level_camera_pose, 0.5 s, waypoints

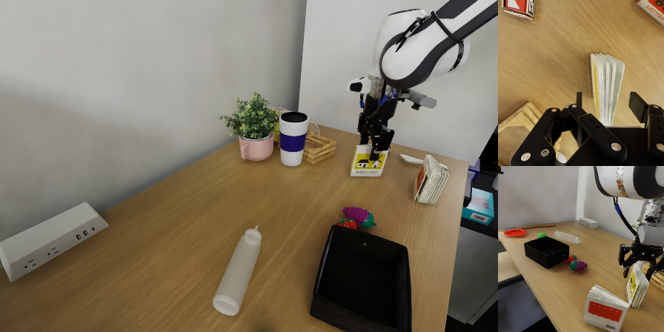R 335 361 612, 1 100 -1, 3 -1 -100, 65. Camera 443, -2 54 84, 100 3 0
R584590403501600499503499400065

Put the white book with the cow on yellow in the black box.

R584590403501600499503499400000
